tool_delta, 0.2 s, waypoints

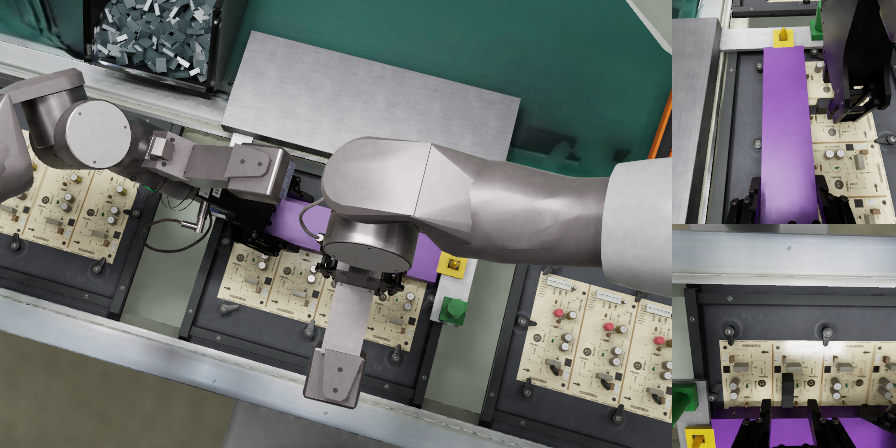R 9 817 119, -3 100 -7, -96 -1 27, 33. L -63 839 189, 68 71 -18, -27 1 -96, 50. Camera 854, -2 98 22, 100 2 0

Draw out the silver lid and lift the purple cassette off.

R502499521501500500499 L500500500500500500459
